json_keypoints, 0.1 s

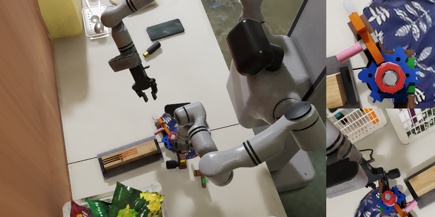R 348 -111 188, -26 59 -76, 88 -18 -44, 31. L 261 72 53, 0 -1 -100, -99 11 0, 36. Camera 436 542 1385, -9 -44 -89, -98 21 0
{"right": {"points": [379.2, -182.0, 279.6, 325.8, -106.2, 199.2, 371.0, -115.3, 176.9]}, "left": {"points": [261.0, 73.0, 173.0, 233.0, 74.6, 53.0, 288.3, 68.7, 52.9]}}

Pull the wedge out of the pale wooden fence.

{"right": {"points": [374.0, -165.4, 287.6, 322.7, -98.4, 200.4, 355.2, -101.3, 186.3]}, "left": {"points": [257.1, 92.7, 196.1, 233.3, 94.7, 76.1, 281.1, 89.5, 76.2]}}
